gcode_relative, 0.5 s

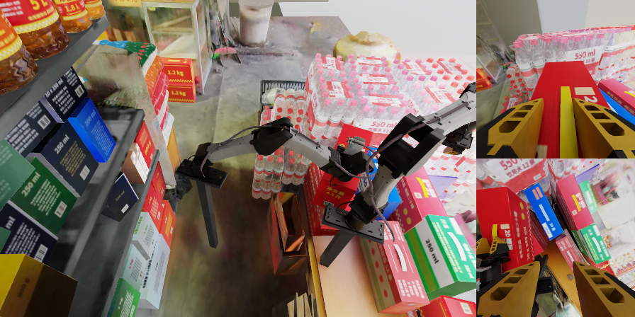R 231 -476 650, 31 -5 -95, -17 -99 0, 45. L 286 -239 491, 98 -5 -21, -7 -100 -5, 40. Camera -547 -77 1250, 61 24 -75, 37 -93 0

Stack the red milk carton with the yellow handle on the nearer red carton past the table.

T1 G91 G1 X0.0 Y0.0 Z0.0 A0.0 B0.0 C0.0 S44.9
T2 G91 G1 X-35.7 Y40.7 Z61.0 A0.7 B3.0 C-3.0 S40.1
